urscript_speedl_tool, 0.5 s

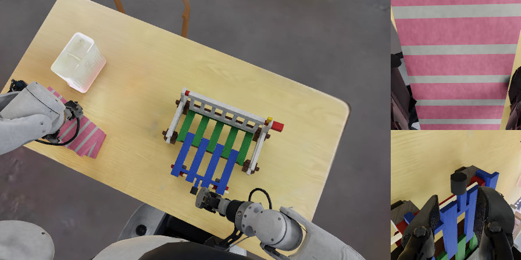R 24 818 -6, -66 71 26, -66 -71 25, 35. L -364 738 205, -21 96 20, 64 -2 77, 97. Camera 920, 0 97 24, 100 0 0

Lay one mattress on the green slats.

speedl(in_tool([0.000, 0.000, 0.000, 0.00, 0.00, 0.00]), a=5) # right
rq_move(179) # right
speedl(in_tool([-0.147, 0.166, -0.042, -0.45, -0.01, 1.62]), a=5) # left
rq_move(135) # left
